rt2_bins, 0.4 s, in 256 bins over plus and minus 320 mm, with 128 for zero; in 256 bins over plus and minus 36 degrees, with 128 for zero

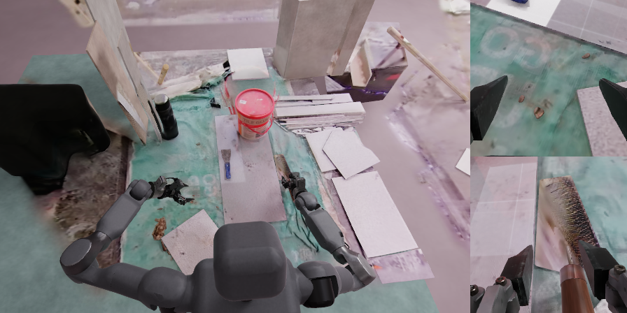R 626 -307 70, 80 9 -59, 11 -99 -1, 44. L 512 229 156, 28 -65 -71, -92 -39 0, 83. Camera -102 40 1422, 55 -4 -84, -6 -100 1

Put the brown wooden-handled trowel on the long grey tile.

0 128 124 114 128 128 130 98 128 128 128 128 128 128 11
